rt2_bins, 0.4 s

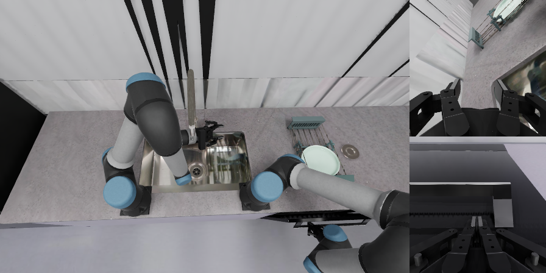R -141 -646 -157, 56 0 -83, 0 100 0, 2. L 304 -140 159, 30 -91 -29, -66 2 -75, 50. Camera -162 -25 944, 49 -3 -87, -4 -100 2

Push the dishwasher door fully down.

0 120 128 145 128 128 128 253 128 128 128 128 128 128 104
